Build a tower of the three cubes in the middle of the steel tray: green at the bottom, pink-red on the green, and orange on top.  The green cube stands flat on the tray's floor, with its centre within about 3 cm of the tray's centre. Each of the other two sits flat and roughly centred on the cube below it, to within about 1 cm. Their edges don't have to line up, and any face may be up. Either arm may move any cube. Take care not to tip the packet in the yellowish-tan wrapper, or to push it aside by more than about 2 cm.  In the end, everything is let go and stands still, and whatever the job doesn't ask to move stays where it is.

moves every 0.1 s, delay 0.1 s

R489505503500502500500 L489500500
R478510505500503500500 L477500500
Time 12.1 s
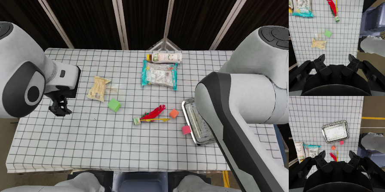C567 R559638300501600500498500400085e554553182 L433638302500600498498498400085e430553185

R458519510500506500500 L457500500
R442527513500508501500 L441500499
R428536515500511501500 L427500499
R421542517499512501500 L419500499
R418545518499513501500 L421501500
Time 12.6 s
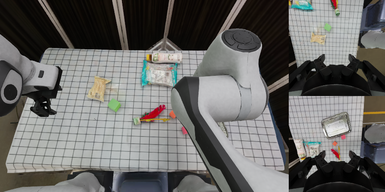C567 R542643304502600501490501400085e553551188 L417638301501600499499499400085e430553185

R417545519498513501500 L426502501
R416544520498514501500 L439502503
R415542522498514502500 L450503504
R413542524498514502500 L464503504
R412542524498514503500 L474503504
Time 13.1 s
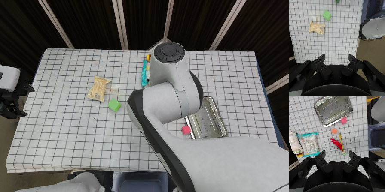C567 R513658309503600502475503403085e549546206 L393638300502600499500499400085e430551189

R412543525498514503500 L483503504
R413544526498514502500 L489502503
R413545526497514502500 L492502502
R412546526497514502500 L493502501
R421549524497513502500 L493502501
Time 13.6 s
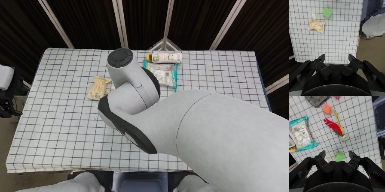C567 R479672316501600502459503409085e542549236 L390638301502600499500499400085e429550191

R429552522497512502500 L493502501
R449552517498510501500 L494502501
R465550514498509501500 L495502501
R481540511499507500500 L497501500
R490530509500505500500
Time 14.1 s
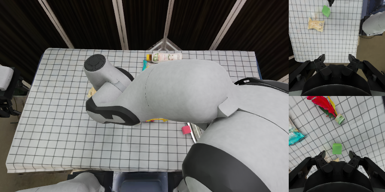C567 R461687320500600500449500414085e536557257 L388638301500600498498498400085e429550192

R494517507501503500500
R496509506
R497504504
R497503503
R498503503
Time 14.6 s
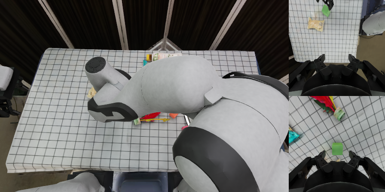C567 R460692321500600499447499415085e534561261 L388638301500600498498498400085e429550192

R498504502
R499504502
R499503501
R499502501
hold
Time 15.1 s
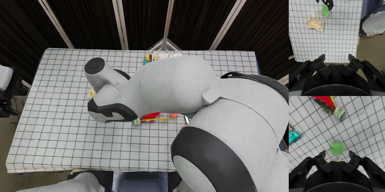C567 R459693322500600500446500416085e534561262 L388638301500600498498498400085e429550192

hold
hold
hold
R499512499
R498524498
R498534498
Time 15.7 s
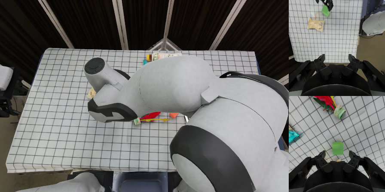C567 R459694322500600501446500416085e533562263 L388638301500600498498498400085e429550192

R498540498
R498534499
R498525500
R498513502
R498504502
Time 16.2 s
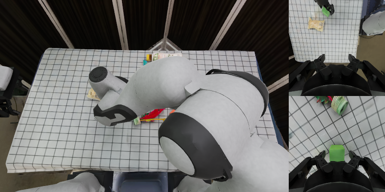C567 R459706321500600500446500416085e530567268 L388638301500600499498499400085e429550192

R499500502500499500460
R499498502500499500460
R500499501500499500460
R500499500500499500460
R500499500500499500460
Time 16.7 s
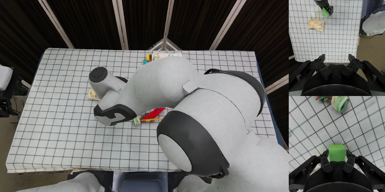C567 R459707321500600500446500416055e530568269 L388638301500600499498499400085e429550192

R500499500500499500460
R501499500500499500460
R501500500500500500460
R501500500500500500460
R501500500500500500460
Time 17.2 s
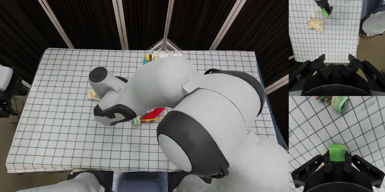C567 R459707322500600500447500415043e530568268 L388638301500600498498498400085e429550192

hold
R501488500
R501477500
R505457499500497500490
R509439496499495499490
R532436490498492499490
R554439485498489499490
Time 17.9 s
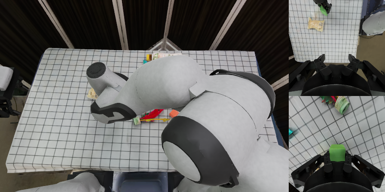C567 R458695324499600501451500413043e533563263 L388638301500600498498498400085e429550192

R578459479499488499490
R593477474499488498490
R599490470499488498490
R597495469500487499490
R593496470501487500490
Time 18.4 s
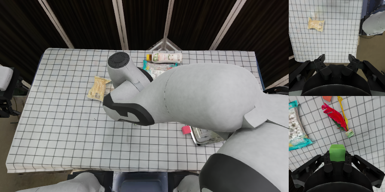C567 R486686320500600499466499406043e543552248 L388638301500600498498498400085e429550192

R592495472501487500490
R592494474502487500490
R592494475502487500490
R591494476503488500490
R590494476503488500490
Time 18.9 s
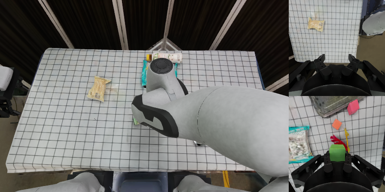C567 R516686315500600498482498402043e548547234 L388638301500600498498498400085e429550192

R589495476503488500490
R587495476502487500490
R586496476502487501490
R585496477502487501490
R585500478502487501490
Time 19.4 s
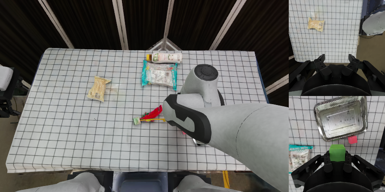C567 R552686309500600498501498400043e553545224 L388638301500600498498498400085e429550192

R584503478502487500490
R571518481502488499490
R556531483501489499490
R534540487500490500490
R518545491499491500490
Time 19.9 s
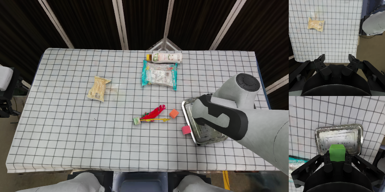C567 R577689304500600501514501401043e557545224 L388638301500600498498498400085e429550192

R507538495499494500490
R503529497499496500490
R502517498
R503508500
R503503501
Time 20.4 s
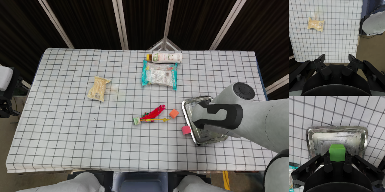C567 R579701302500600499521499402043e561547237 L388638301500600498498498400085e429550192

R503501501
R503501500
R503501500
R502501499
R502501499
R502501499
hold
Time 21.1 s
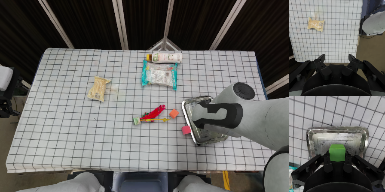C567 R580701302500600500521500402043e561547237 L388638301500600498498498400085e429550192

hold
hold
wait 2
R499507501
R500514501
R500516501
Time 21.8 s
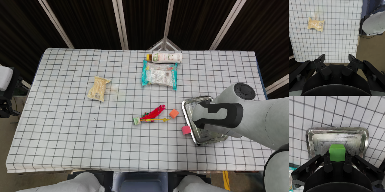C567 R580702302500600500521500402043e562548239 L388638301500600498498498400085e429550192

R500516500
R500511501
R500506502
R500502503
R500500502
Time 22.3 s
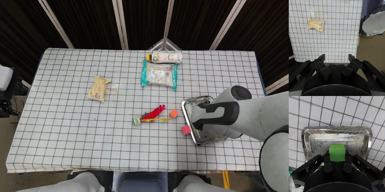C567 R580706302500600500521500402043e563549243 L388638301500600498498498400085e429550192

hold
hold
hold
hold
R500500499500500500539
R500500499500500500539
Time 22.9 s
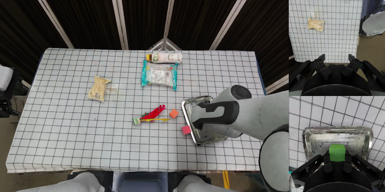C567 R580706303500600500521500402043e563549244 L388638301500600498498498400085e429550192

R500500499500500500539
R500500499500500500531
R500500499500500500523
R500500500500500500515
R500500500500500500506
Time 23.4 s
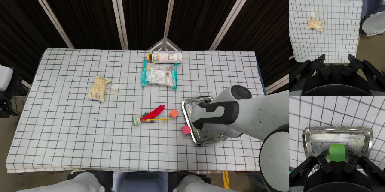C567 R580706303500600500521500402079e563549243 L388638301500600498498498400085e429550192

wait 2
R500490500
R500479500
R496461500500500501500
R492445499499500502500
R473439496498500508488
